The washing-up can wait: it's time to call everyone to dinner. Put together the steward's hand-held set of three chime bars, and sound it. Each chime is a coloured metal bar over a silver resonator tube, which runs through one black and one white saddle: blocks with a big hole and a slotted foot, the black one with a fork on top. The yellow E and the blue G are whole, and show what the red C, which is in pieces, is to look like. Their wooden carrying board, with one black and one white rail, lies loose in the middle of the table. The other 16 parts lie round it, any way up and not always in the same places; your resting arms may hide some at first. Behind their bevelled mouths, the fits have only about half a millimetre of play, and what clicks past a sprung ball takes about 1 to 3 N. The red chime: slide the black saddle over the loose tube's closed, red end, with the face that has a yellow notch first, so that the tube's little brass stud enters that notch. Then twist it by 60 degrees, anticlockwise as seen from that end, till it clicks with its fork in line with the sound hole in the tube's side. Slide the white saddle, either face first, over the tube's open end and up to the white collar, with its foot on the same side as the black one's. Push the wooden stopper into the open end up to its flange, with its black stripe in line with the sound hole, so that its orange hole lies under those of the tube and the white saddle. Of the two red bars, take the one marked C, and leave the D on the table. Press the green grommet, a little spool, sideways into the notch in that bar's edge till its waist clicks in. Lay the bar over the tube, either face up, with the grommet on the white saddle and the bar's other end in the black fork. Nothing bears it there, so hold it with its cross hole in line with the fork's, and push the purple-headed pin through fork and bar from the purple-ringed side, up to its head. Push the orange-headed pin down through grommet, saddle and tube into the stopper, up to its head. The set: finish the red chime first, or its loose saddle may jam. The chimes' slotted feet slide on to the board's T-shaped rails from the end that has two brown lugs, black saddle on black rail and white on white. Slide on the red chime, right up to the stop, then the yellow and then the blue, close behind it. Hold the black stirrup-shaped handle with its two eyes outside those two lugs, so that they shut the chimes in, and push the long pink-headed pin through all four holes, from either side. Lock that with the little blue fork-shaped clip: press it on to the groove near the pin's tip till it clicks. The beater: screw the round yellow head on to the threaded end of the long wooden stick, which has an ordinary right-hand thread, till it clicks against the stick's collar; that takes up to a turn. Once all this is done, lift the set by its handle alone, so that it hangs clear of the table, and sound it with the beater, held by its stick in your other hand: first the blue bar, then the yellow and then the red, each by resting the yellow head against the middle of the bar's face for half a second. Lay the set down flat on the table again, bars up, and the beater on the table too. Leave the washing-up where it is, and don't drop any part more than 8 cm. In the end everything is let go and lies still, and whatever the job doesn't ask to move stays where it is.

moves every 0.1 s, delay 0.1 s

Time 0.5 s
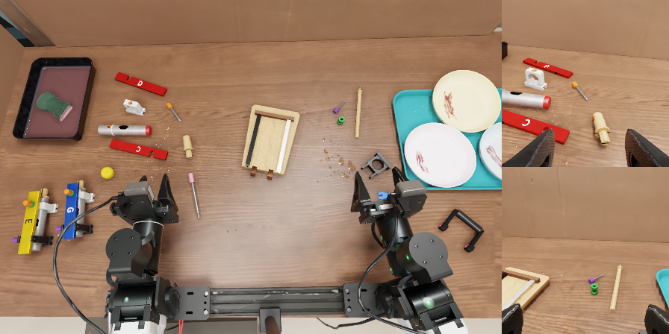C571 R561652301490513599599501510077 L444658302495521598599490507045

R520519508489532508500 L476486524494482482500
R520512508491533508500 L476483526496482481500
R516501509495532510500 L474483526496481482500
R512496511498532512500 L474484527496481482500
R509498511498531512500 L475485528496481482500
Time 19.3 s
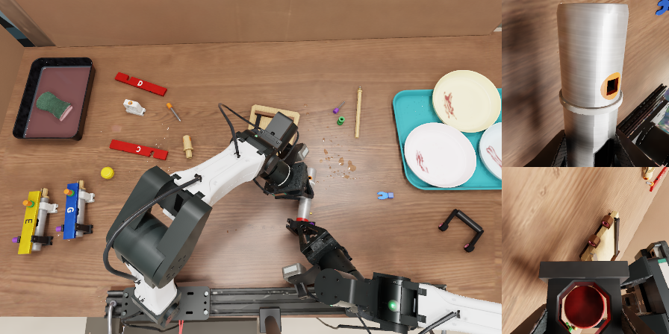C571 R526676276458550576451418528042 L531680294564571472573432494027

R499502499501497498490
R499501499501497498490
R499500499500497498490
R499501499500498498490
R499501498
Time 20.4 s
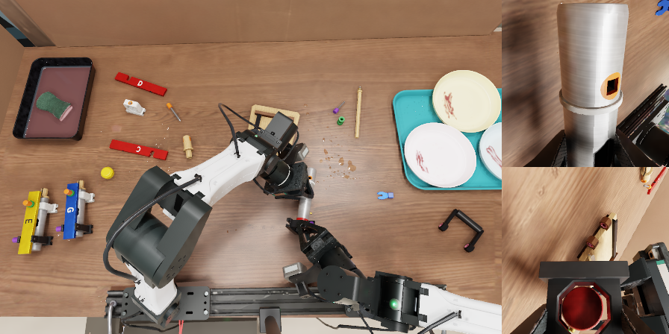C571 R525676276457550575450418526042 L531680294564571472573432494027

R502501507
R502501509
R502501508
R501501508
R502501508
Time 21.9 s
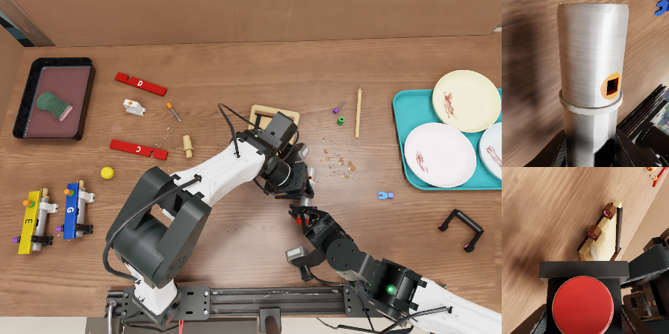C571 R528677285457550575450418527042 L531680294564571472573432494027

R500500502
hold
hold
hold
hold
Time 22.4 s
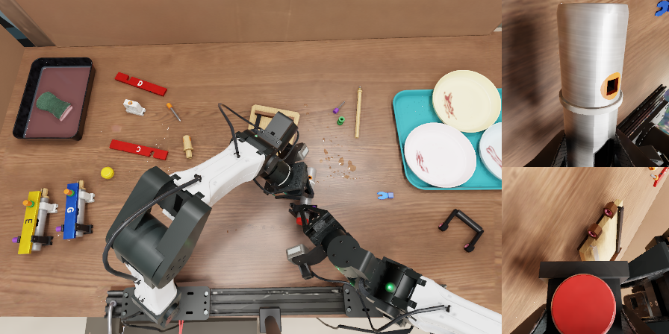C571 R528677285457551575449418526042 L531680294564571472573432494027

hold
R500499501500499497490 L500501499501501504490
R500499501498499493490 L499501498502501508490
R499498501498498488490 L500501500503502513490
R499495502498498485490 L501499502504502515490
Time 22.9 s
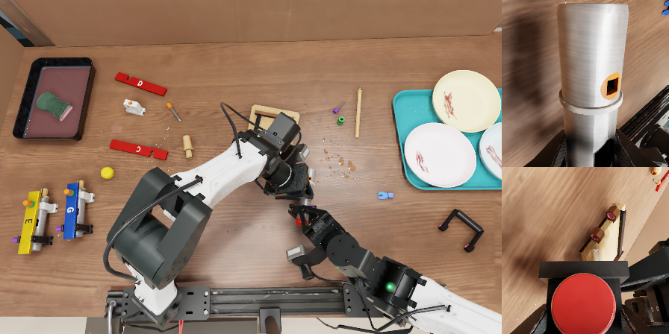C571 R527678285457553573446420527042 L530680293560575473577436492027

R500496503498498482490 L502500502504502515490
R501498503498498481490 L503503501503503515490
R501500502498498480490 L503506499503503517490
R502502500498497479490 L503507498503504517490
R502501500498497479490 L503506499503503517490
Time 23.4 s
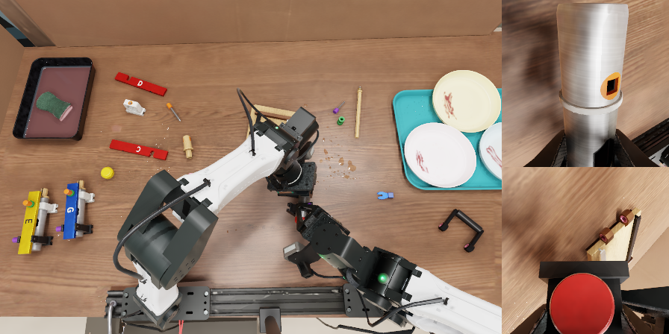C571 R527676286467564569431434529042 L529679294541588476588455487027

R502500501498497480490 L503505499503503517490
R502500501498497480490 L503505499503502517490
R502500501498497479490 L503505499503502518490
R502501500499497484490 L503505499502501513490
R502500501501498490490 L503505499501500507490
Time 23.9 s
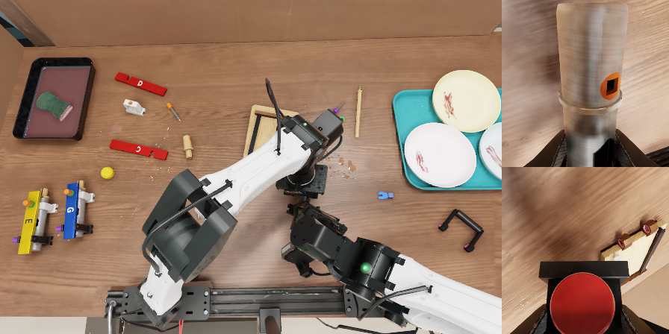C571 R527676286481574564417453529042 L529679294519596480595477480027

R502501499501498494490 L503503498
R502501499500498494490 L502503497
R502501498500498494490 L502503497498499502490
R502501498500498494490 L502503497498499502490
R501501498500498496490 L502504497
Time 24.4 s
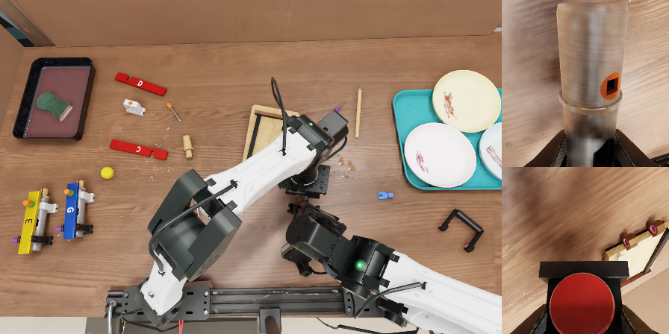C571 R527676286484575565415456530042 L529679295517597481596480480027

R500501498500497497490 L501505497
R499501499500497498490 L500504497
R499501499500497498490 L500503497
L500502498
L500502498
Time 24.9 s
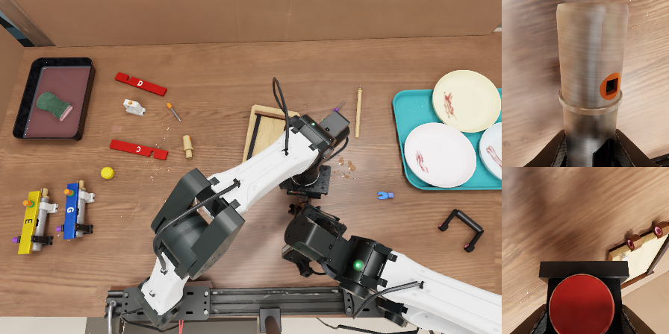C571 R528677286486575564414458530042 L530680294516597480596480481027

L500501498
R500500500500500500490 L500501499500501500529
R500500500500501501490 L500500500500501500529
R500499500500502502490 L500500501501500499522
R498496502500505506490 L498500509
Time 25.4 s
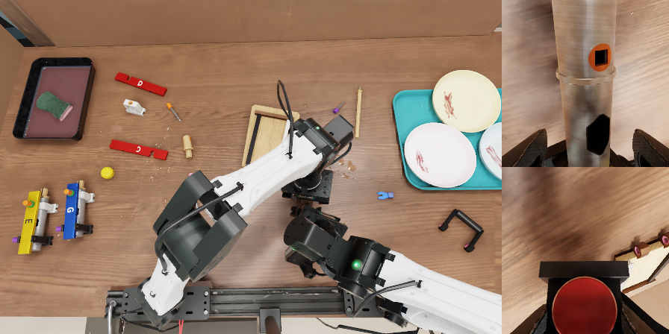C571 R529678285488577563410464526042 L530680292514597479596481479054

R498496502500505507490 L495495513501497499500
R498496502500505506490 L493490514501497499500
R498496502501504506490 L493478517502497498500
R499497502501504505490 L492470519503497497500
R500498502501503503490 L488468522505498497521
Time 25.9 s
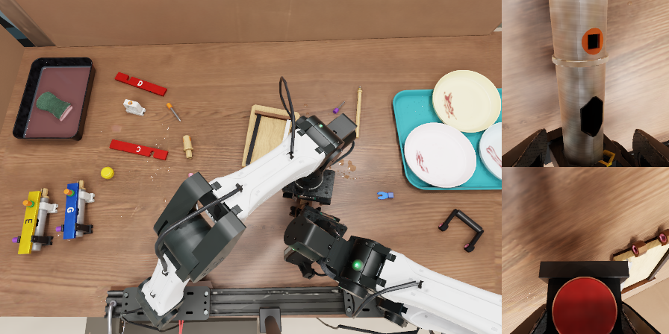C571 R528678285486576563412461528042 L530676291512597477596483478054

L483469525506497496521
R502501500 L472478530510497495510
R502501500 L463483534515497494500
L453490533517498496500
R502501500 L447499529516498499500
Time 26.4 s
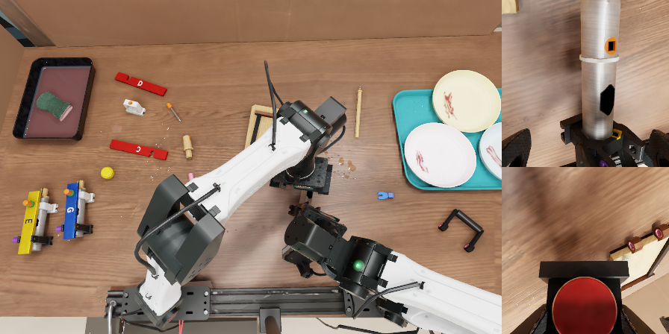C571 R528677286485576564414458530042 L524669296517597484596480479075

R502501500 L446504527515499500500
L445506526515499501500
L445504526515499500500
L444503525515499501500
L455502520512499501500
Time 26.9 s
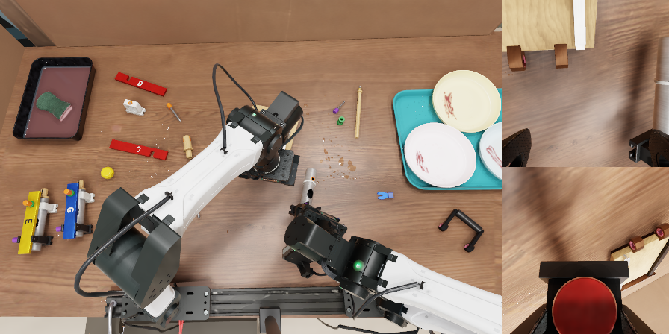C571 R528677286486576564414459530042 L508671305520598500595481477075

L455503519512499501500
L453504520514499501500
L445505521515499501500
L454502516512499502500
L454503515511499502500
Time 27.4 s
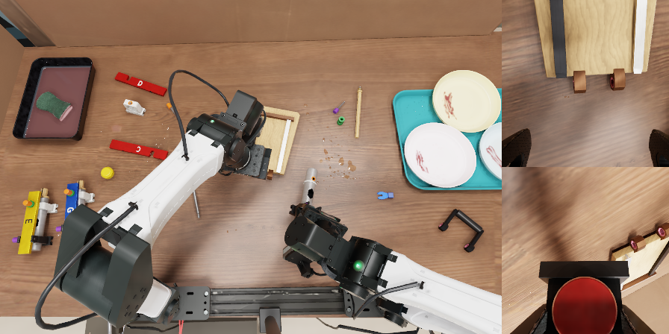C571 R528677286486576564414459530042 L494673312522597515595482475075

L453504517513500501500
L446505519514499500500
L457504512511500501500
L458504511510500501500
L456504512512500500500
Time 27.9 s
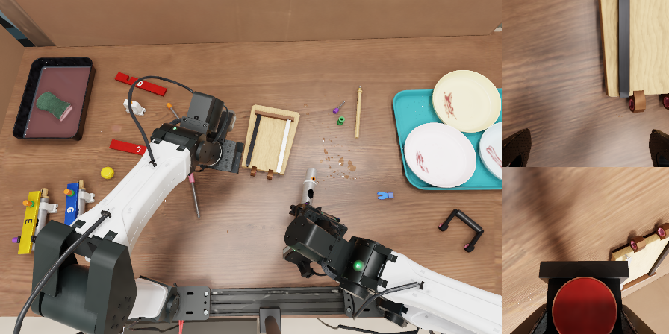C571 R528677286486576564414459530042 L480674319522594528595485474075

L448505515513499500500
L458503509510500500500
L461504508510501500500
L459504510512501500500
L451504512513500500500
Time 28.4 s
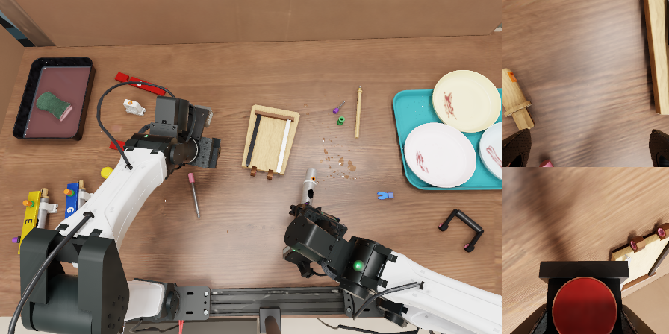C571 R528677286486576564414459530042 L467676326523589540596488473075

L460503506510500500500
L462504506510501500500
L460506507511501500500
L453508509512501500500
L462511503508501500500
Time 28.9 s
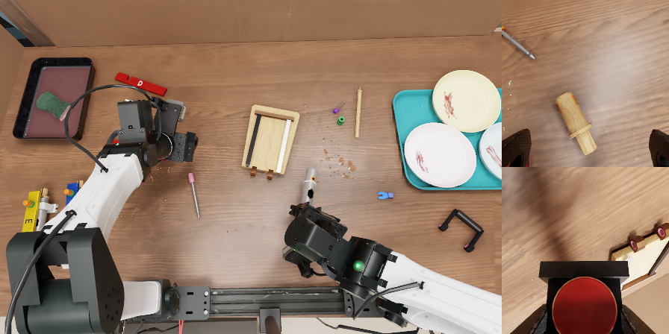C571 R528677286486576564414459530042 L452675333523580555596492473075

L464515502507501499500
L462514504509501499500
L454514506510500499500
L464513501507501499500
L465513501508501499500
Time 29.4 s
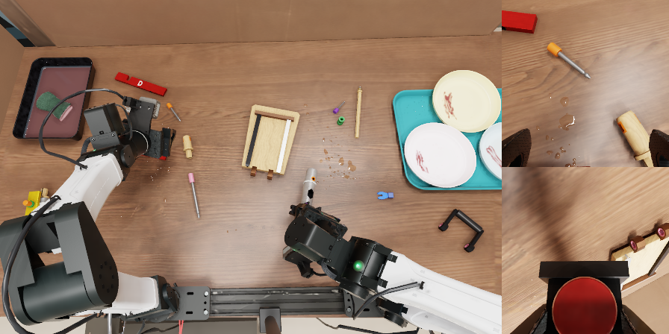C571 R528677286486576564414459530042 L437678339523572565596494473075

L462509505510501499500
L455510507511500499500
L464507504509500499500
L463502509511501499500
L458496514514501500500
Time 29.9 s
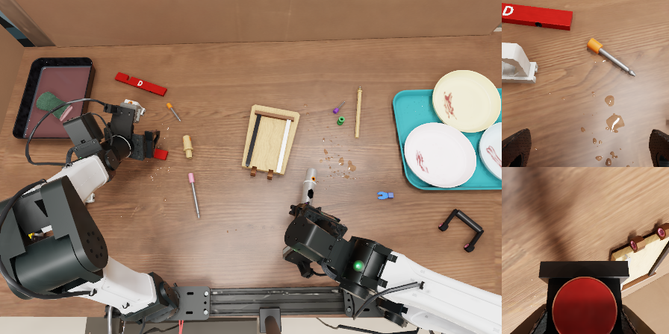C571 R528677286486576564414459530042 L426683342525566571596494472075

L452497516515500500500
L462497510512500500500
L471499510510500500500
L475499512509500501500
L475500512508499501500
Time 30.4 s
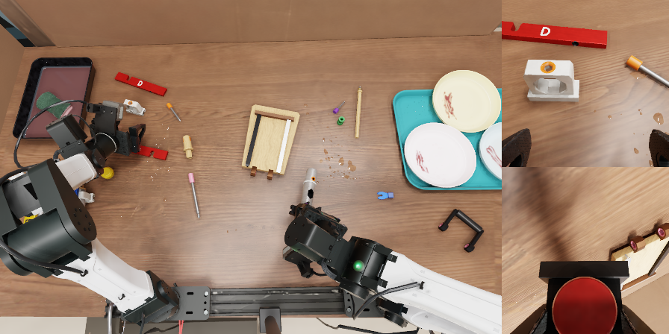C571 R528677286486576564414459530042 L415685349526556579596496471075

L475500509507499501500
L476499507507498501500
L479498506506498501500
L483499504504498501500
L485499504504498501500
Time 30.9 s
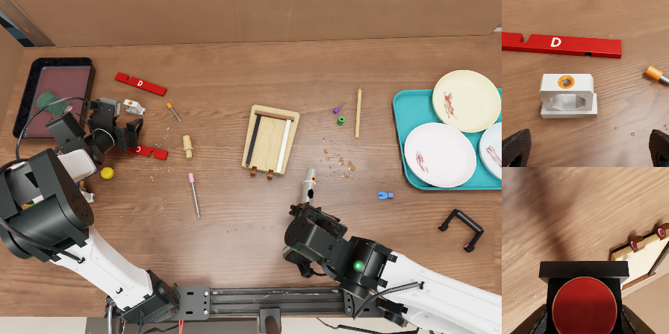C571 R528677286486576564414459530042 L413687354528552581595498469075

L487498505504498501500
L488499505503498501500
L487498503503497500500
L487497502503497500500
L488497501503497501500
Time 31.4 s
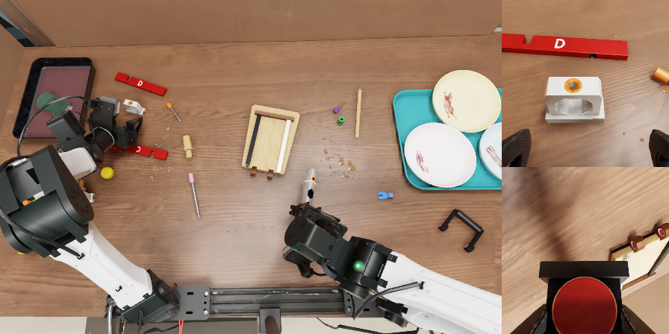C571 R528677286486576564414459530042 L412688355527551581595498469075

L488496500503498501500
L488496500503498501500
L488496500503498501500
L489498499502498500500
L492499498
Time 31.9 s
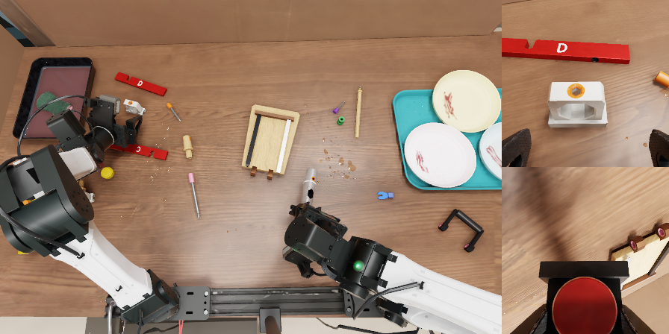C571 R528677286486576564414459530042 L411687356527550582595499469075

L493499498
L495499499
L498499500
hold
hold
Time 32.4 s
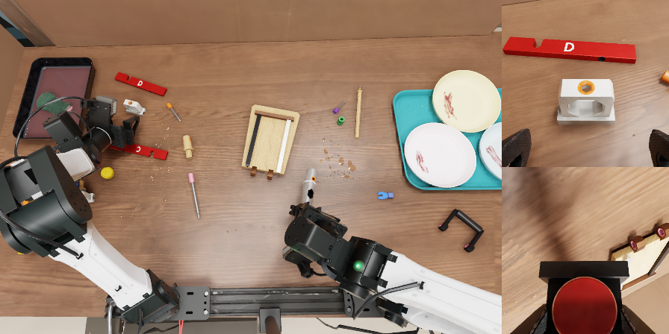C571 R528677286486576564414459530042 L410687356526549583596499471075

hold
L502504507
L504509515
L504509513
L506510513
L508508514
L508508515
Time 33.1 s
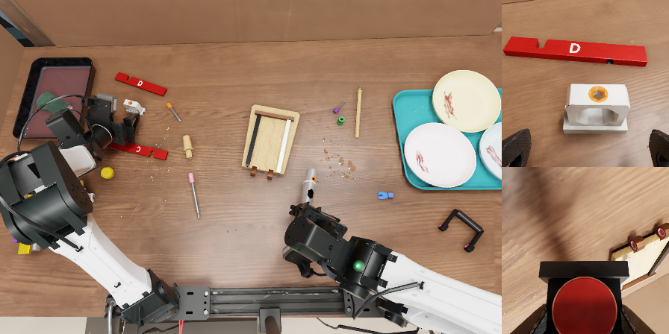C571 R528677286486576564414459530042 L409689360526548584596498471075

L508509513
L507508511
L506506508
L506505508
L506505509
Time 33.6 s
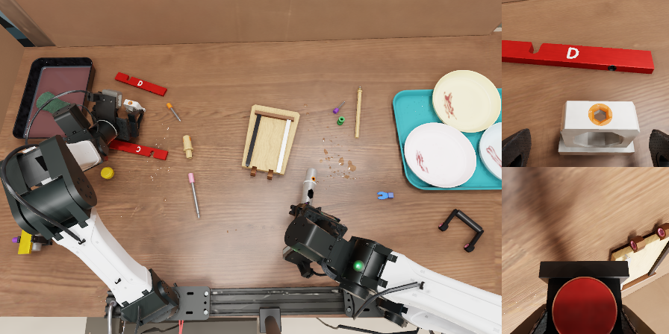C571 R528677286486576564414459530042 L410692364526548583596498471075

L507506510
L507506509
L506505506
L505503504
L504502503
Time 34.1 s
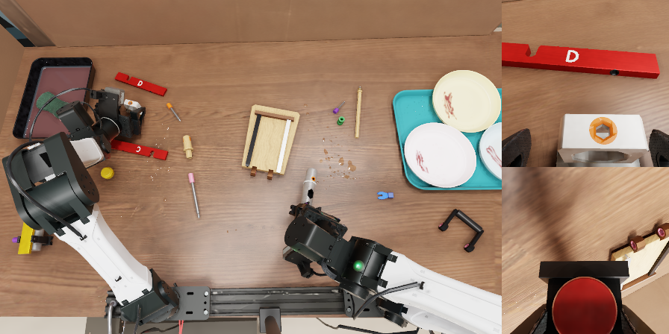C571 R528677286486576564414459530042 L411693366526548583596498471075

L505502502
L504502502
L502502501
hold
hold
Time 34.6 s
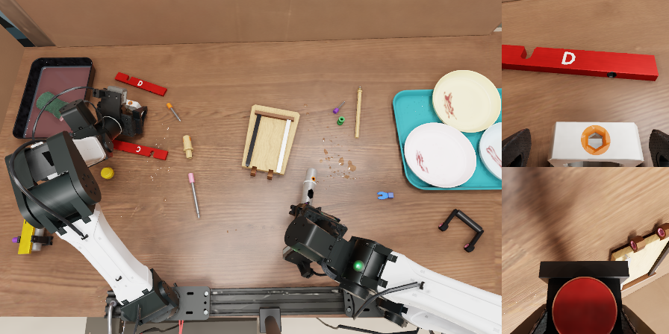C571 R528677286486576564414459530042 L412693367526549583596499471075

hold
hold
L501500499500500500460
L501500500500500500460
L501500499500500500460
